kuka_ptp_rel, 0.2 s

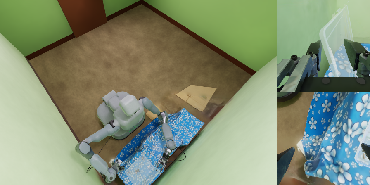R joints -69 -27 12 107 32 24 -65, 283 -388 169, -14 31 -94, 91 41 0, 101. L joints 22 -69 10 -77 -34 11 43, 601 -134 254, 29 -95 -8, -96 -29 -4, 35. Camera 440 -253 1860, -36 31 -88, 66 76 0

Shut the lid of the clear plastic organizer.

R: GRIP(101.0)
L: PTP_REL {A1 0.79, A2 2.72, A3 1.23, A4 -5.25, A5 2.87, A6 -1.68, A7 0.14}
L: GRIP(29.4)
